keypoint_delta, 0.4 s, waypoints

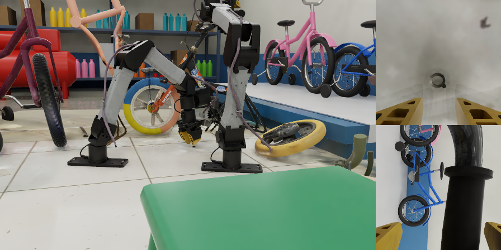R 200 -165 1370, 72 -1 70, -5 -100 3, 75. L 17 335 1288, 11 99 5, 64 -3 -77, 29. Camera 361, 0 20 98, 100 -1 0

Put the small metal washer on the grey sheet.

R493490499483498520496489501 L501491501503501505498499512
